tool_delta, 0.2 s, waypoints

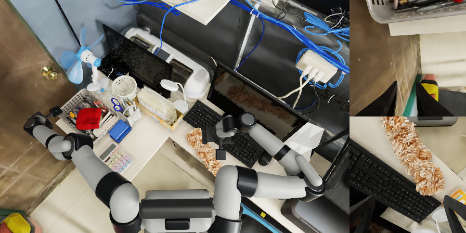R 170 1043 338, 0 100 -1, -100 0 0, 89. L -654 1091 433, -19 96 21, 66 29 -70, 24. Camera 1270, -1 91 41, 100 2 0

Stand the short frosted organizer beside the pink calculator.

R500500500500500500499 L500502501499500500501
